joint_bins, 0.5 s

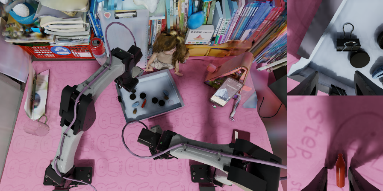R joints 65 94 46 -41 0 44, 102 -86 16, -1 1 -100, 36 -93 -1, 25. L joints -31 140 124 -76 0 8, 397 67 59, -2 2 -100, -63 -77 0, 42. Camera 48 -6 822, 37 -1 -93, -2 -100 0

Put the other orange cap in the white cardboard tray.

128 129 129 127 128 128 0 152 91 63 157 127 151 116
